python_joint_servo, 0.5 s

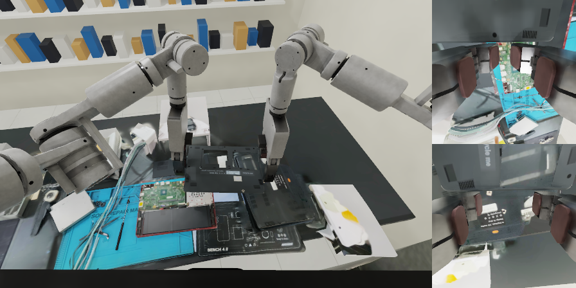R joints -11 82 19 -63 70 103 -39, 507 -195 111, 0 -7 -100, 100 -5 0, 97. L joints -149 -107 145 -57 -47 114 31, 492 134 112, -18 7 -98, -98 3 18, 29. Torso joints 338. Base. Camera 62 1 786, 64 0 -77, 0 -100 0
right.servo_j([-0.188, 1.425, 0.331, -1.095, 1.220, 1.805, -0.674])
right.gripper.move(0.097)
left.servo_j([-2.607, -1.872, 2.522, -0.989, -0.818, 1.985, 0.533])
left.gripper.move(0.029)
torso.move(0.338)
base.move(0.000, 0.000, 0.000)

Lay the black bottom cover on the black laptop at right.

right.servo_j([-0.187, 1.425, 0.331, -1.093, 1.220, 1.805, -0.675])
right.gripper.move(0.096)
base.move(0.005, -0.020, -0.032)
